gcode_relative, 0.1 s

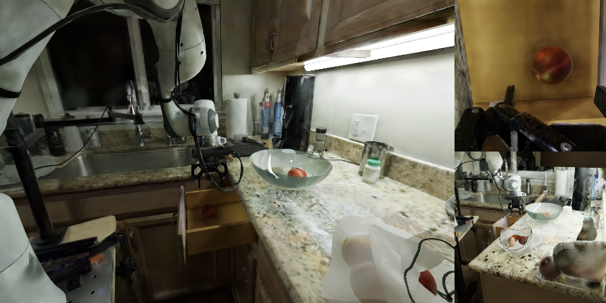R 486 281 -26, -2 -15 -99, -93 36 -3, 88. Camera 208 -344 350, 47 82 -31, 87 -50 -1

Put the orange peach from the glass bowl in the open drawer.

G91 G1 X6.2 Y-4.6 Z24.2 A0.3 B-1.1 C-3.2 S87.8
